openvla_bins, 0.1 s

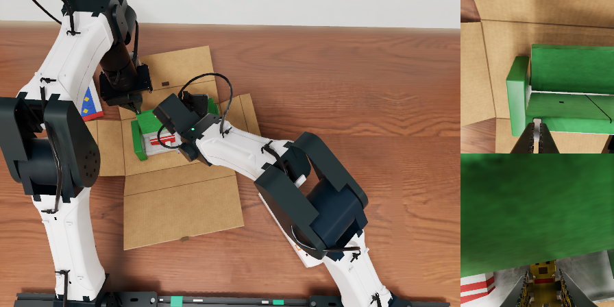R -79 -49 801, -6 -15 99, 99 -12 4, 23. L -211 -103 733, 5 49 87, 97 -21 7, 5. Camera 750, -1 -39 -92

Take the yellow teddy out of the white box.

131 130 120 126 129 127 19 128 128 128 128 128 128 0
